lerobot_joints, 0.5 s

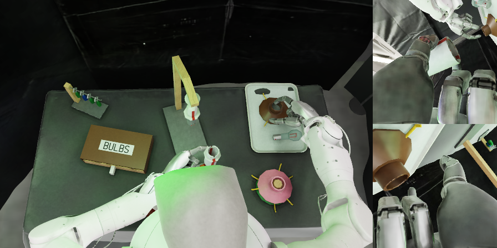R joints 39 -47 54 57 -98 9 16, 561 -335 74, 24 64 -73, -93 36 0, 67, tips -57 -56 200, -55 -136 200, -26 -78 97, -6 -80 91, 13 -86 81. L joints 31 -41 18 106 -72 -32 3, 348 -58 154, 5 -98 -18, 98 8 -16, 40, tips -48 73 196, -48 124 197, -25 79 97, -4 81 92, 15 86 82. Camera 48 38 1169, 40 -2 -92, -3 -100 0
{"right_j1.pos": 38.7, "right_j2.pos": -47.0, "right_j3.pos": 54.0, "right_j4.pos": 56.5, "right_j5.pos": -97.8, "right_j6.pos": 9.3, "right_j7.pos": 16.4, "right_grip.pos": 71, "right_thumb_x.pos": -57.5, "right_thumb_y.pos": -56.3, "right_thumb_z.pos": 200.5, "right_index_x.pos": -54.6, "right_index_y.pos": -136.4, "right_index_z.pos": 200.4, "right_middle_x.pos": -25.7, "right_middle_y.pos": -77.6, "right_middle_z.pos": 96.6, "right_ring_x.pos": -5.6, "right_ring_y.pos": -80.4, "right_ring_z.pos": 90.6, "right_little_x.pos": 13.1, "right_little_y.pos": -86.4, "right_little_z.pos": 80.6, "left_j1.pos": 30.7, "left_j2.pos": -40.8, "left_j3.pos": 17.5, "left_j4.pos": 105.9, "left_j5.pos": -72.2, "left_j6.pos": -32.4, "left_j7.pos": 2.6, "left_grip.pos": 42, "left_thumb_x.pos": -48.0, "left_thumb_y.pos": 73.1, "left_thumb_z.pos": 196.2, "left_index_x.pos": -48.3, "left_index_y.pos": 124.1, "left_index_z.pos": 197.1, "left_middle_x.pos": -24.8, "left_middle_y.pos": 78.6, "left_middle_z.pos": 97.3, "left_ring_x.pos": -3.9, "left_ring_y.pos": 80.8, "left_ring_z.pos": 92.5, "left_little_x.pos": 14.8, "left_little_y.pos": 85.6, "left_little_z.pos": 81.9}

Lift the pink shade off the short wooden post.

{"right_j1.pos": 8.9, "right_j2.pos": -50.8, "right_j3.pos": 81.4, "right_j4.pos": 82.5, "right_j5.pos": -102.2, "right_j6.pos": 9.4, "right_j7.pos": 15.7, "right_grip.pos": 74, "right_thumb_x.pos": -57.1, "right_thumb_y.pos": -57.1, "right_thumb_z.pos": 200.5, "right_index_x.pos": -54.3, "right_index_y.pos": -135.7, "right_index_z.pos": 200.5, "right_middle_x.pos": -25.6, "right_middle_y.pos": -77.5, "right_middle_z.pos": 96.7, "right_ring_x.pos": -5.6, "right_ring_y.pos": -80.4, "right_ring_z.pos": 90.6, "right_little_x.pos": 13.0, "right_little_y.pos": -86.5, "right_little_z.pos": 80.5, "left_j1.pos": 30.7, "left_j2.pos": -40.8, "left_j3.pos": 17.5, "left_j4.pos": 105.9, "left_j5.pos": -72.2, "left_j6.pos": -32.4, "left_j7.pos": 2.6, "left_grip.pos": 28, "left_thumb_x.pos": -48.2, "left_thumb_y.pos": 72.6, "left_thumb_z.pos": 196.3, "left_index_x.pos": -48.1, "left_index_y.pos": 123.7, "left_index_z.pos": 197.0, "left_middle_x.pos": -24.8, "left_middle_y.pos": 78.5, "left_middle_z.pos": 97.3, "left_ring_x.pos": -3.9, "left_ring_y.pos": 80.8, "left_ring_z.pos": 92.5, "left_little_x.pos": 14.7, "left_little_y.pos": 85.7, "left_little_z.pos": 81.8}
